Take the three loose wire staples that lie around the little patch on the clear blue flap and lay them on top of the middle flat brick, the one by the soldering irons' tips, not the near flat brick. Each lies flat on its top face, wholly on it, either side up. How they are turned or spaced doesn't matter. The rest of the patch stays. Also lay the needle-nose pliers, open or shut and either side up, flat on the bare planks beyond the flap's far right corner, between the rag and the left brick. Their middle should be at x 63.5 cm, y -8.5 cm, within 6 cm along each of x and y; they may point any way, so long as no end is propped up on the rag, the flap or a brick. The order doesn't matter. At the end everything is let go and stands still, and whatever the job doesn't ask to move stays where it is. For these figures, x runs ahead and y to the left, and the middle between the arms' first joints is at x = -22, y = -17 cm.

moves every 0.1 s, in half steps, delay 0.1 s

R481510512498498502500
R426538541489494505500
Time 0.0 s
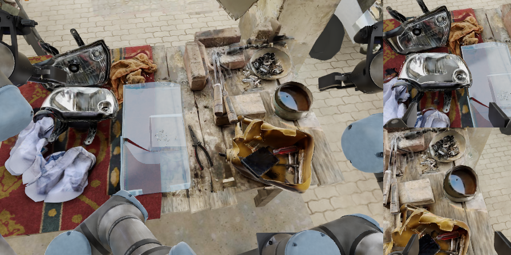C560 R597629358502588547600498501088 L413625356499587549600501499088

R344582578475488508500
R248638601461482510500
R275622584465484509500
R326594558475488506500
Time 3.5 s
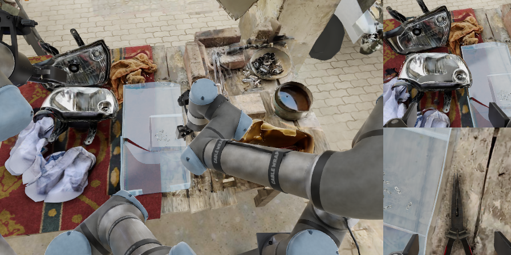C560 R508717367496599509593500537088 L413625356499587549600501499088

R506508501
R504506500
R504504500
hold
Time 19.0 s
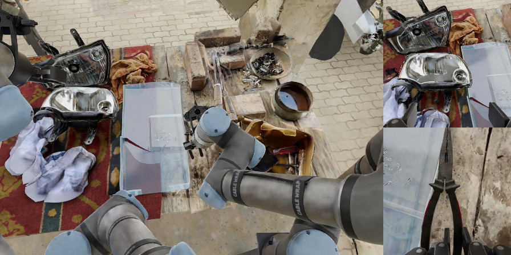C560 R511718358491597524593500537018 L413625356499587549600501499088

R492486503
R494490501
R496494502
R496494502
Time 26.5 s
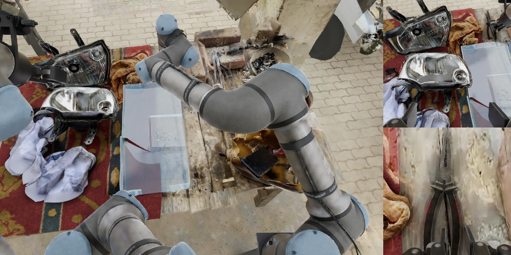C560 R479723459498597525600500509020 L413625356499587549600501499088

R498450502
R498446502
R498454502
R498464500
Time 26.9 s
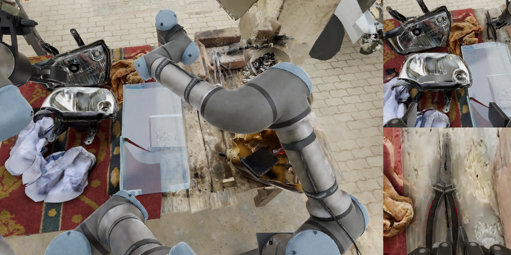C560 R479718459498597525600500509012 L413625356499587549600501499088

R498474500
R498482500
R498486502
R498488502
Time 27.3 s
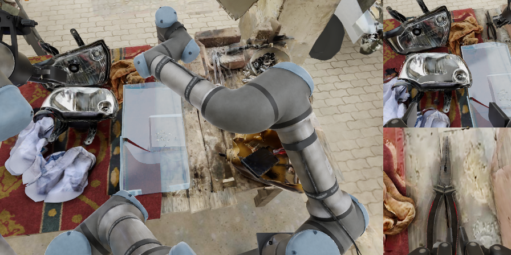C560 R479716459498597525600500509012 L413625356499587549600501499088

R498490502
R498492500
R498494500
hold
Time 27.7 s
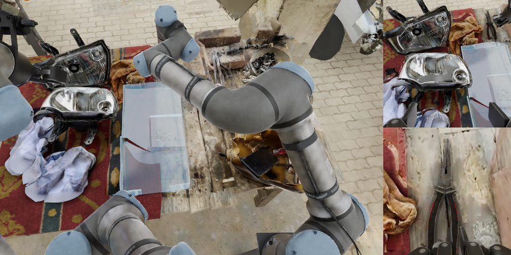C560 R479714459498597526600500509012 L413625356499587549600501499088

hold
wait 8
R499502492
R491498467496502502500
R483492428494506503500
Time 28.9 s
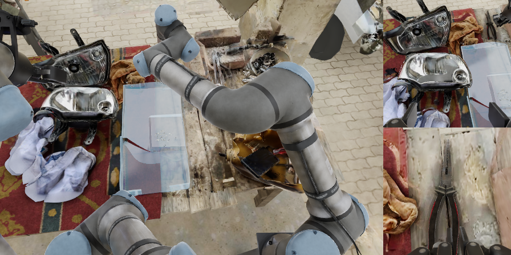C560 R479714459498597526600500509012 L413625356499587549600501499088

R473480381489510505500
R469474332486516505500
R474472287481520506500
R483472249479522506500
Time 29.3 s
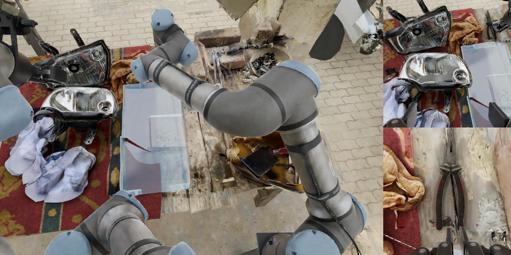C560 R476713446497598522600502505012 L413625356499587549600501499088

R491480298484518504500
R506484280482520502500
R522488265480522502500
R540494243478524500500
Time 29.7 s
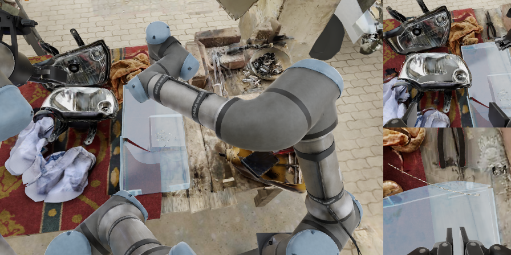C560 R474710419497599514600503496012 L413625356499587549600501499088

R537496293484520501500
R550502292484520499500
R559506301484520497500
R566510305484518497500
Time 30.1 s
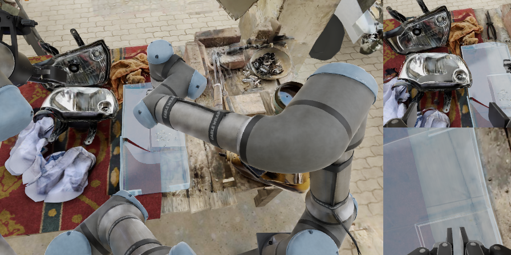C560 R479709392498600507599503487012 L413625356499587549600501499088

R566512325486516497500
R555510364490512497500
R538508411494508497500
R523504448496506500500
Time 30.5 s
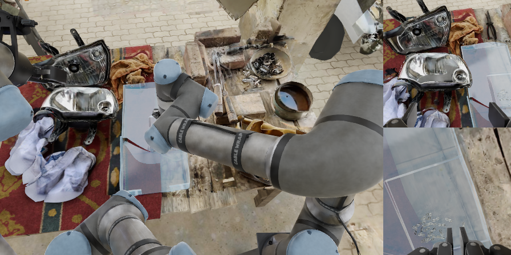C560 R486711371500600501598500480012 L413625356499587549600501499088

R513502473
R505500486
R503500494
hold
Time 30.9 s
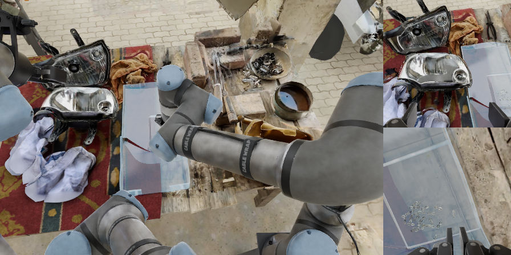C560 R488711367500600500598500478012 L413625356499587549600501499088

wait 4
R500510504
R501518506
R503530510502502498500
R505540513
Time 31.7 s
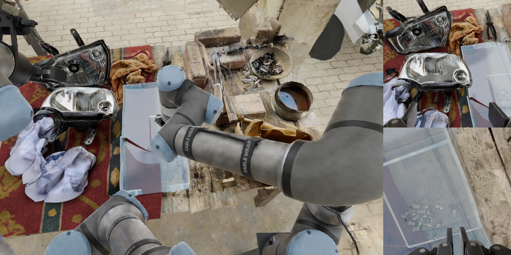C560 R488711367500600500597500478012 L413625356499587549600501499088

R505536513
R505540513
R505542513
R505534509
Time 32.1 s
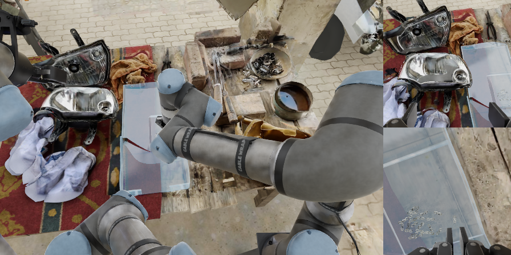C560 R488715368500600501597500477012 L413625356499587549600501499088

R503536508
R503536506502502498500
R504536504
R504534504
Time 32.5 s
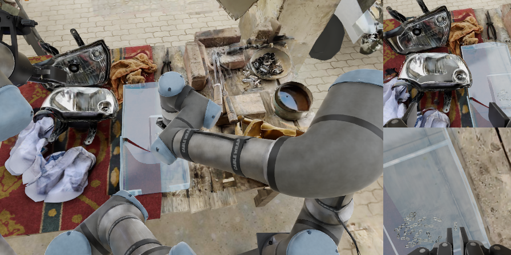C560 R489719369500600501597500477012 L413625356499587549600501499088

R502530502
R502526500
R502520500
R502516500
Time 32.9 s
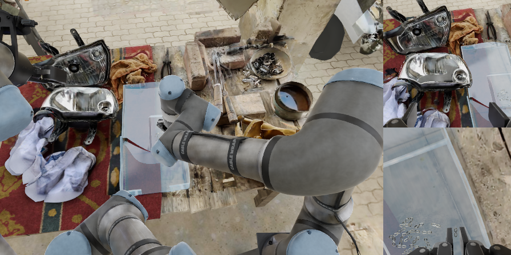C560 R489723369501600502597500476012 L413625356499587549600501499088

R502512500500500500495
R502508500500500500495
R502506500500500500495
R502506500
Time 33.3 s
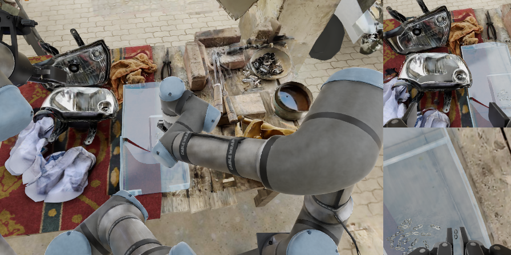C560 R489724369500600502597500476010 L413625356499587549600501499088

R500504500
hold
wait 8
R500502500500500498493
R500502500500500498493
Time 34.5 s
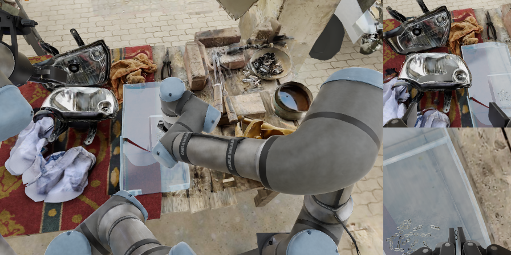C560 R489724369500600502597500476007 L413625356499587549600501499088

R500502500500500498493
hold
R502496498
R502494498
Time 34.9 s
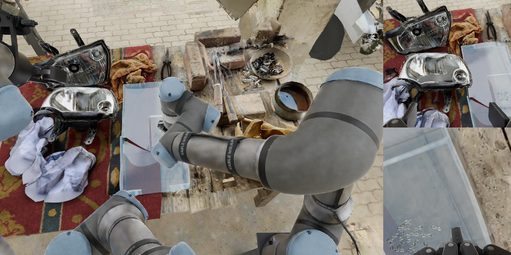C560 R489724369501600502597500476002 L413625356499587549600501499088

R502494498
R500496498
R500496500
R498496500
R498496500
R498496500
R498496500
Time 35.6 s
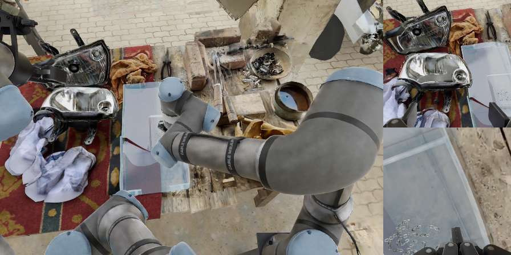C560 R489724369501600502597499476002 L413625356499587549600501499088

hold
hold
R500492502
R500488500
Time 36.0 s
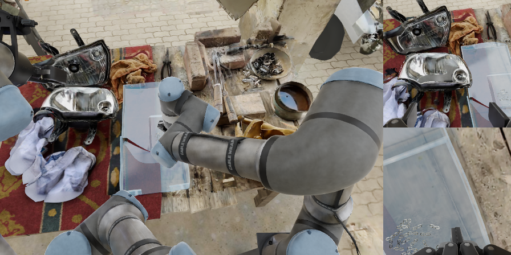C560 R489724369501600502597499476002 L413625356499587549600501499088

R500476500
R502468500
R502460500
R502456500
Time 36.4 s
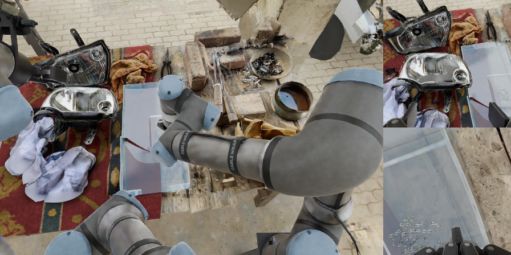C560 R489721369501600502597499476002 L413625356499587549600501499088

R500466500
R500464500
R500462500
R502458500
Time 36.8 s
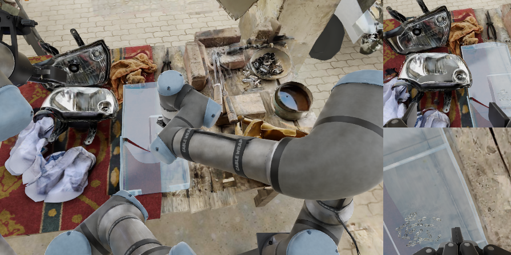C560 R489716369501600502597499476002 L413625356499587549600501499088

R502460500
R502470500
R502480500
R500490500
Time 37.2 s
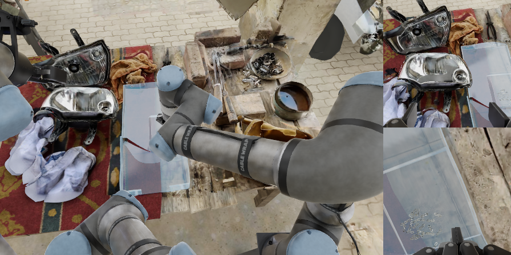C560 R489712369501600502597499476002 L413625356499587549600501499088

R500496500
hold
hold
hold
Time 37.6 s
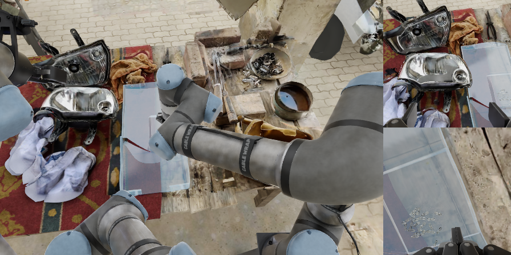C560 R489710369501600502597499476002 L413625356499587549600501499088

hold
R499500506
R494496526500498502498
R487488553500496502498
R480482589500494502498
R476472626502492502498
R475466662504490502498
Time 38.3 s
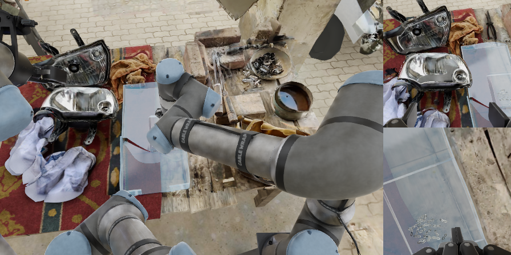C560 R487709375500600502597500477002 L413625356499587549600501499088

R480460695504488502498
R491458724506486501498
R509456746506484501498
R528458762508484501498
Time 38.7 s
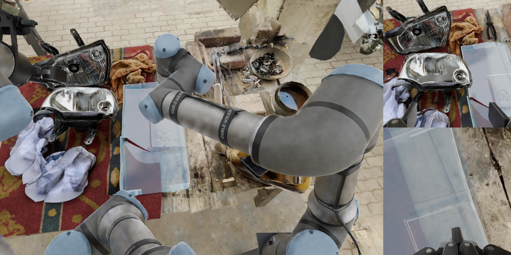C560 R484704397499600504598502482002 L413625356499587549600501499088

R531470704506488501498
R549472709506488499498
R569474713506486499498
R591474729506486499498
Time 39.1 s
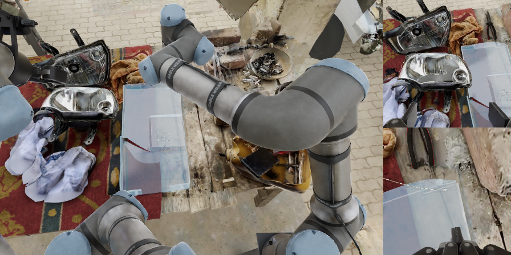C560 R488699424498600507599502488002 L413625356499587549600501499088

R613476735508484497498
R596484680506488499498
R607488671506488497498
R616492657504488496498
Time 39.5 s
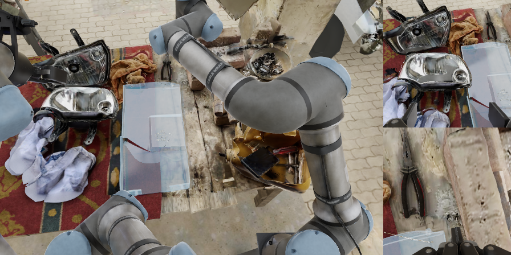C560 R498696451499599510600502494002 L413625356499587549600501499088

R628494655504488496498
R633498643504488496498
R627500624504490496498
R609502599504492496498
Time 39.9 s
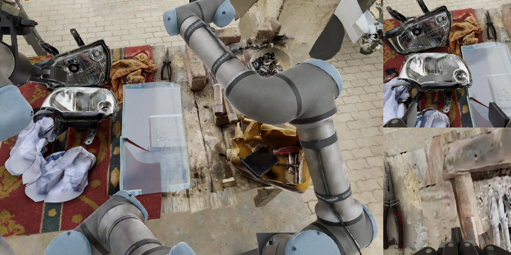C560 R512694469499599512600501499002 L413625356499587549600501499088

R584504570502494498498
R556504543
R534506525
R517506512
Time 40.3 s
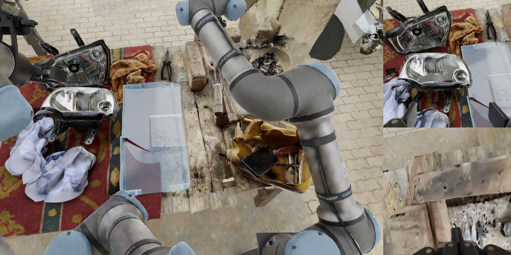C560 R523694479500599514600500502002 L413625356499587549600501499088

R508506505
R504506502
R502504500
R502504500
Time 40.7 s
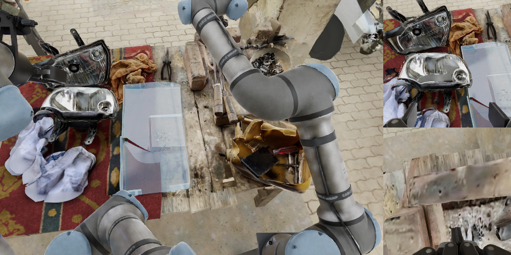C560 R525694480500599514600500502002 L413625356499587549600501499088

hold
hold
hold
hold
